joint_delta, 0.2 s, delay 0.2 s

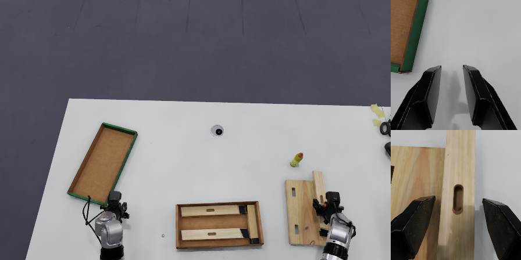R joints -9 -61 -6 29 37 45 28, 295 -407 49, 65 -5 -76, -6 -100 1, 52. L joints -9 49 18 -11 -8 84 -42, 278 324 68, 54 -3 -84, -5 -100 0, 24. Camera 42 37 1137, 45 2 -89, 1 -100 -2

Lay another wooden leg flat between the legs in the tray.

R500503507500499499502448 L500500500500500500500499
